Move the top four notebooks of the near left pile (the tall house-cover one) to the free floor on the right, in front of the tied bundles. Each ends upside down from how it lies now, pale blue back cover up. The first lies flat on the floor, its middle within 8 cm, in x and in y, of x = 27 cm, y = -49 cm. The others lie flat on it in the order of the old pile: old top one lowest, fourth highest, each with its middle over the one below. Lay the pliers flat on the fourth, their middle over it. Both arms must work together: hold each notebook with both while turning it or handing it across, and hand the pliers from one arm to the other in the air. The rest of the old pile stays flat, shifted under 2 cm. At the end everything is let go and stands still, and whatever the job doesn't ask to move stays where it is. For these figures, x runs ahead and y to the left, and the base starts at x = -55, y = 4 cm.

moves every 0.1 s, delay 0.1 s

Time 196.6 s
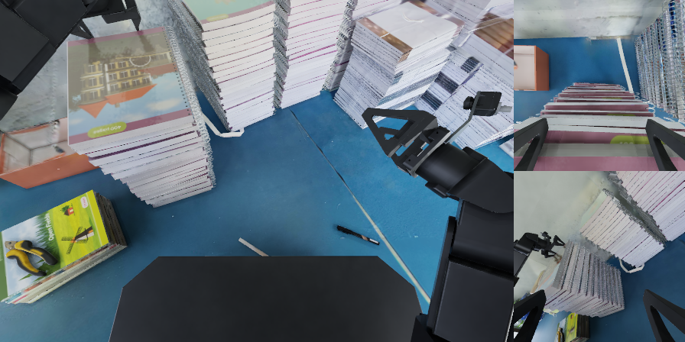C560 R548572315445516582561574527099e571607210 L415579390486592538593499537099e405536298

L516517479497503499500
L517518478497503499500
L517519477496503499500
L518520476496503500500
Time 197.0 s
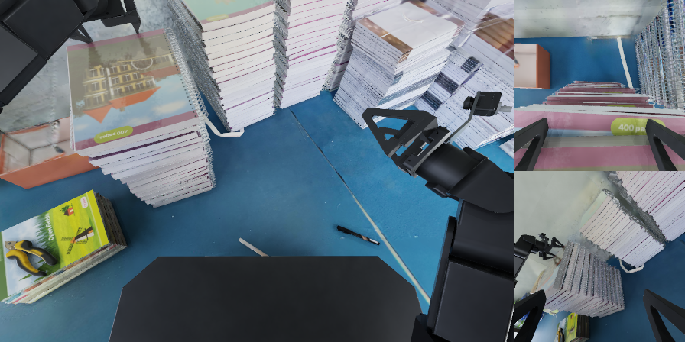C560 R548572315445516582561574527099e571607210 L417578385485591539593499537099e401537294

L517520476496503500500
L519521475496504499500e492503492
L518522474495504500500e492501493
L519522472493504500500
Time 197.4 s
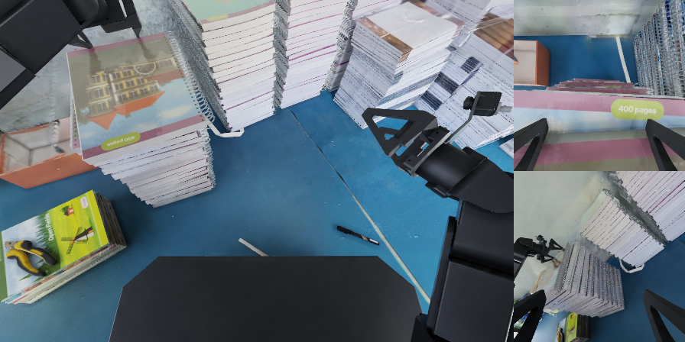C560 R548572315445516582561574527099e571607210 L419577380485590541592498538100e398538291

L518523474494504500500
L517509480494505500500
L515494487494505500500
L511480495496504500500e499474505
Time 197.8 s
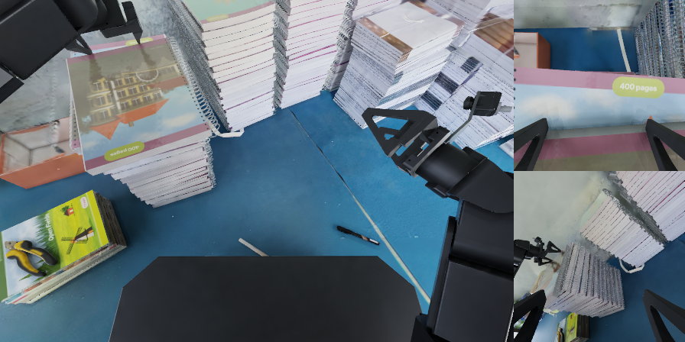C560 R548572315445516582561574527099e571607210 L421577374486592537593499538100e395535290

L507468501e499467506
L506469492508503501464
L509484480513503498464
L515500468513505496478
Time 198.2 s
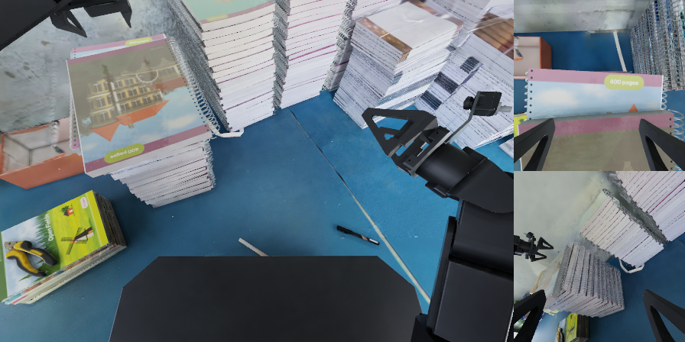C560 R548572315445516582561574527099e571607210 L423566372487590542593497536076e393528289

L518500467513505496500
L520495468514506496500e482517473
L519493469514506495500
L516495467513506494500
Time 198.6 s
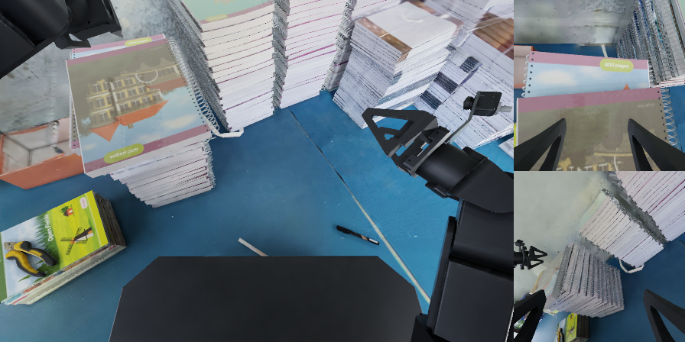C560 R548572315445516582561574527099e571607210 L426565361492580559594486532063e385535278

L515497467512505493500
L515497466512504492500
L514495467512504491500
L513497465511504490500
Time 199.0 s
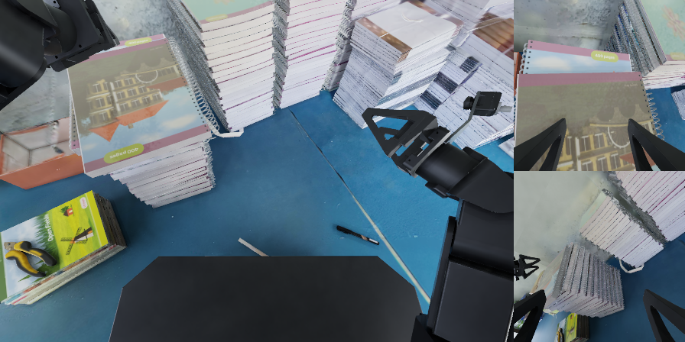C560 R548572315445516582561574527099e571607210 L429562350501568573593473524063e379544266

L510496466511504490500
L510496466511504489500
L508496466510503488500e502538454
L507497466510502487500e507539451
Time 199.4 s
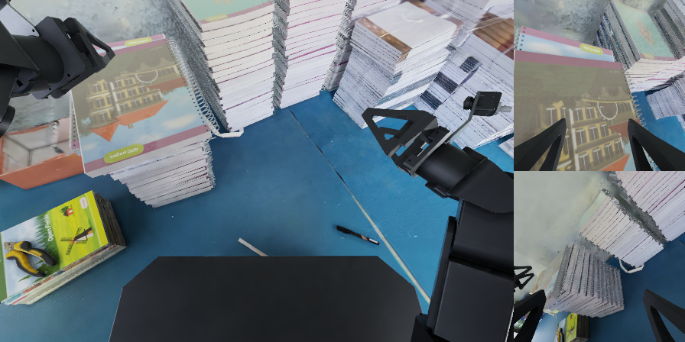C560 R548572315445516582561574527099e571607210 L432561338512555583589457515063e377555250

L509496467511502485500
L511498465509503485500
L506497466509501486500
L506497467510501486500
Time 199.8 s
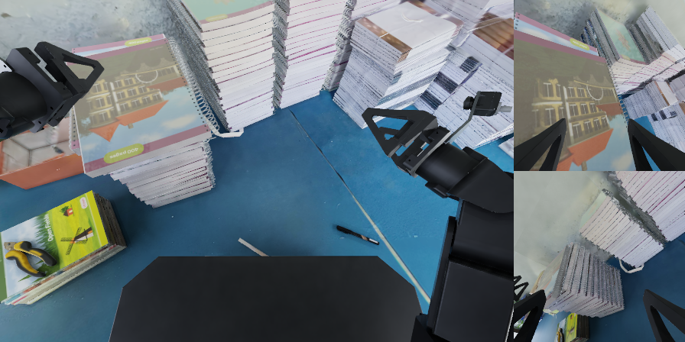C560 R548572315445516582561574527099e571607210 L434560326524540589580440505063e381568230

L505498467510501485500e532535439
L504500466509501485500e537533439
L502500467508500485500
L500500467508500486500
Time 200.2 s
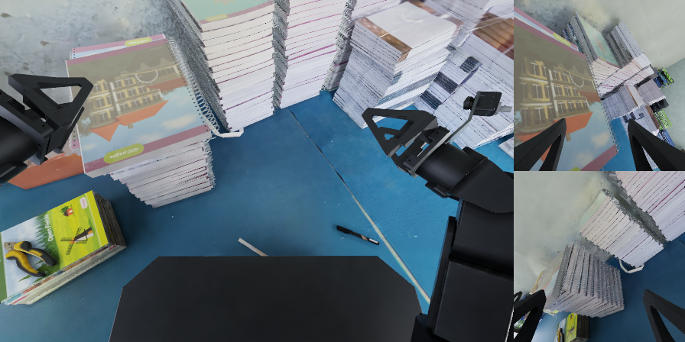C560 R548572315445516582561574527099e571607210 L437558314534521592567426492063e392580209

L500498467509499486500
L499502468508498486500
L499502468507499486500
L496507472504497486500
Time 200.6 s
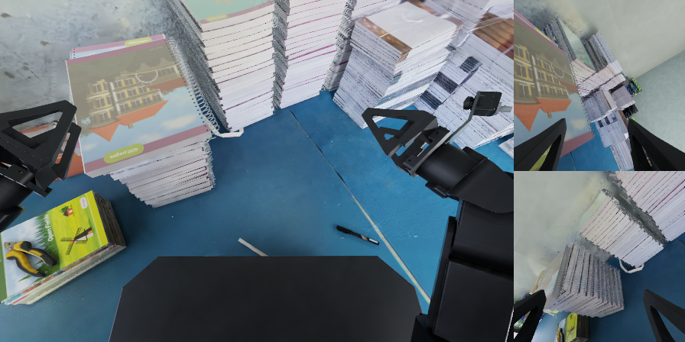C560 R548572315445516582561574527099e571607210 L440556302540499592551417477063e406585188

L492513477502495487500
L492519482500494487518
L490523486498492487518e542502473
L490526491496491487510e540503479
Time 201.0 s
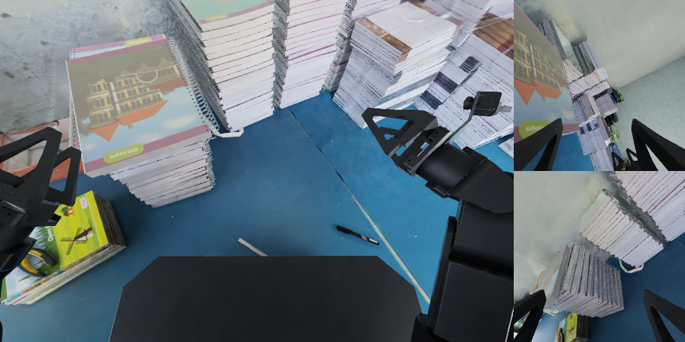C560 R548572315445516582561574527099e571607210 L439558294536487593537411474074e420586175

L490526494494490489500
L492523495494492491500
L495519495495494493500
L497518496496495493500
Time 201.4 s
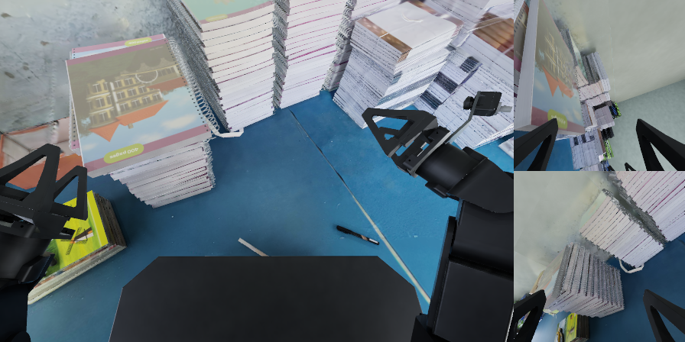C560 R548572315445516582561574527099e571607210 L436565292524488596528406481080e430588171

L497516496496496494500
L497515496496497495500
L497513496496497496500
L497513496496496495500
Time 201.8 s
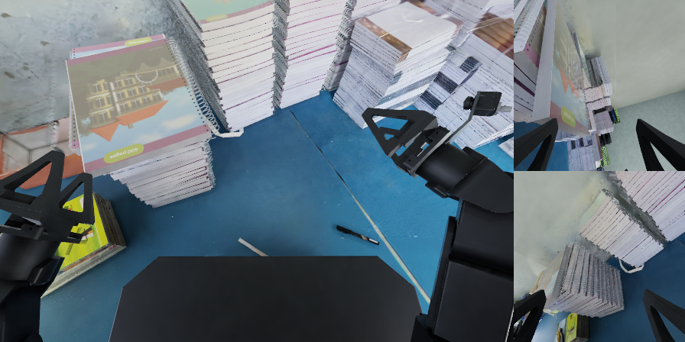C560 R548572315445516582561574527099e571607210 L435569292519489597523404485080e434588170

L498513496497496495500
L499511496497497496500
L499509496498498498500
L500506496
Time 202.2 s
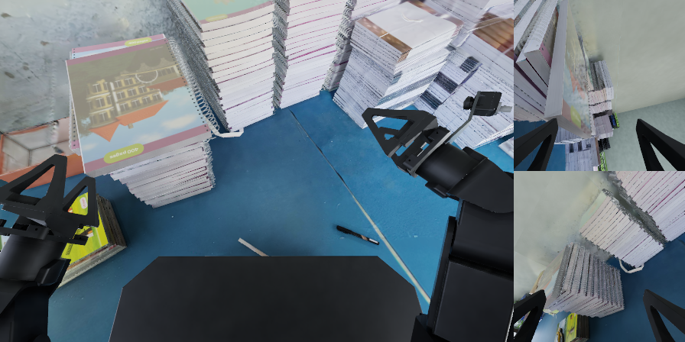C560 R548572315445516582561574527099e571607210 L434571292516490598520403487080e436588169

L500507496
L500506496
L499506496
L499504497
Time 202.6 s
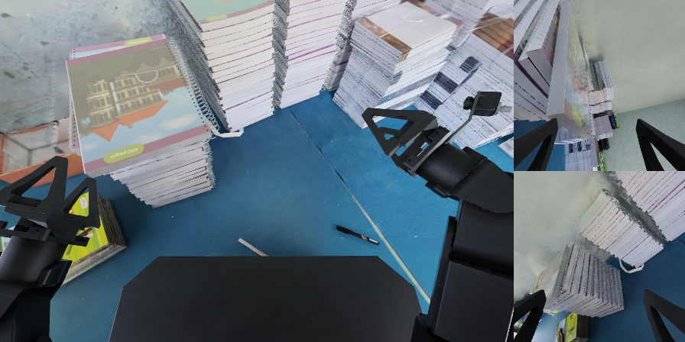C560 R548572315445516582561574527099e571607210 L434572292515490598519403488080e437588169

L499502499
hold
hold
L503511500497494495500
L505522501495488490500
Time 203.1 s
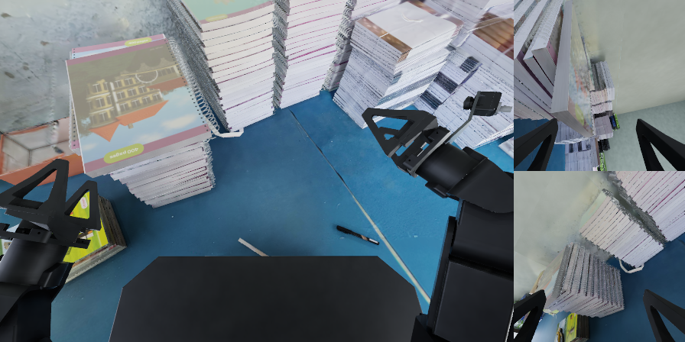C560 R548572315445516582561574527099e571607210 L434573292513492599518402489080e440588168

L511526502495487487500
L510524504495487489500
L507514513497492493500e504509511
L504505521499496495500e485513519
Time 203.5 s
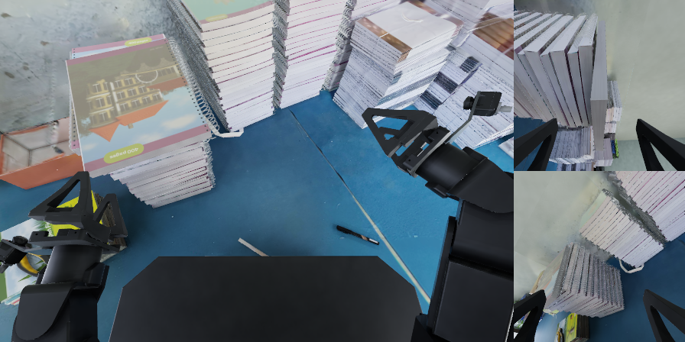C560 R548572315445516582561574527099e571607210 L436584292492500600504400500080e453591169

L502496530
L500491533503501500500
L499491534503501500500
L498491533503501501500e476516535
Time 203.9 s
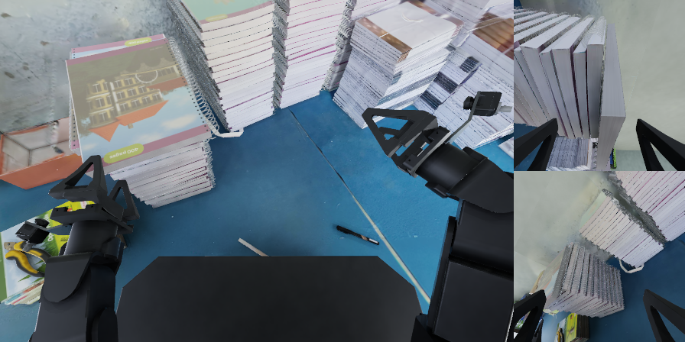C560 R548572315445516582561574527099e571607210 L436585301489501599500400501080e449596177

L498493521502501502460e479509522
L501495510501503502460
L500496504501501500460
L500496503501501500460
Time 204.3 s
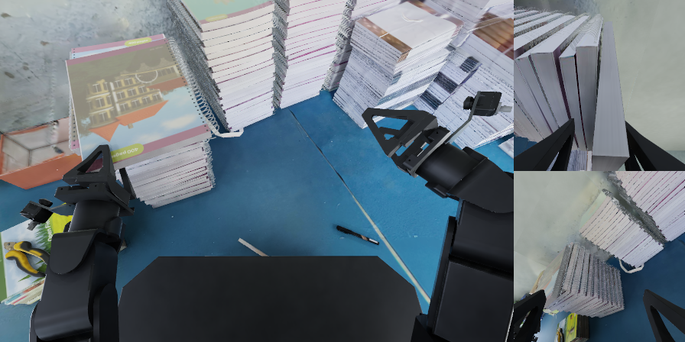C560 R548572315445516582561574527099e571607210 L435584307489500599502400500037e444599184

L500496503501501500471
L500501503500501500483
L500501503500501500483
L500502503500501500483
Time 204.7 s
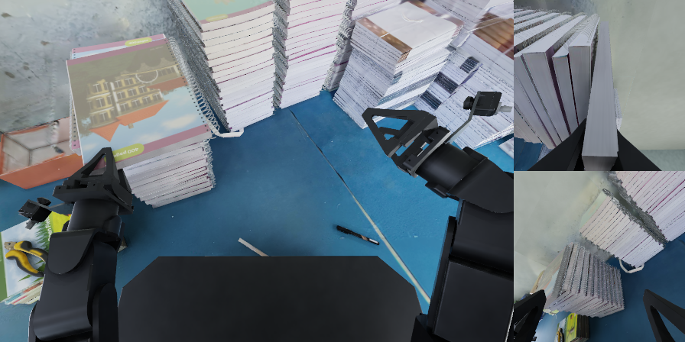C560 R548572315445516582561574527099e571607210 L435582307489499599502400499018e444599184

L500502502
L499502502
L499502502
L499502502
L499502502
L499502502
L499488502501500500490
L499473502503500500490
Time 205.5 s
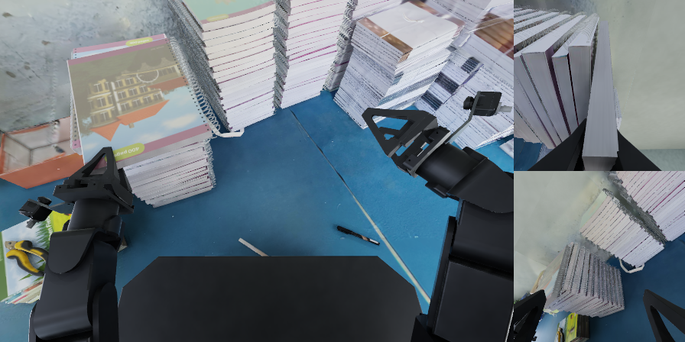C560 R548572315445516582561574527099e571607210 L436582308490499599501400499018e444599185

L499460500505500501490
L500451499508500502490
L503439489510500503490
L507430480511500503490
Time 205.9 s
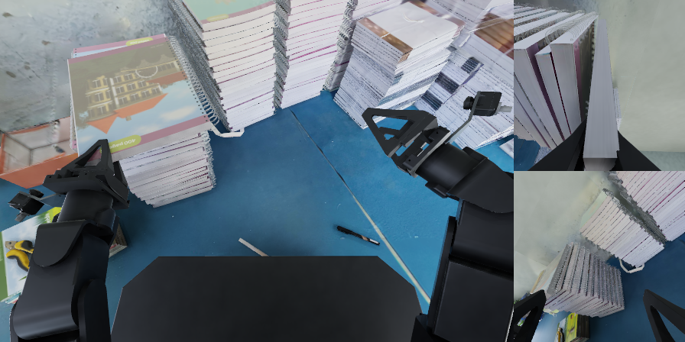C560 R548572315445516582561574527099e571607210 L436578308491503600499400503018e443601188

L513426475512500503490
L518429475514501504490
L515437482514502503490
Re499493495 L512451487511503503490e482489498
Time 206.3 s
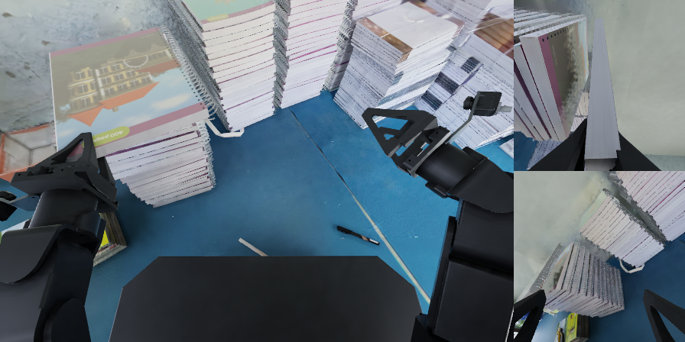C560 R548572315445515582561574528099e571606210 L438566303489502599499400502018e441601189

L517462496509503502490e478493508
R501499502 L525463502509505503490
R500499502 L535463507510508502490
R500500502 L533462509512506501490
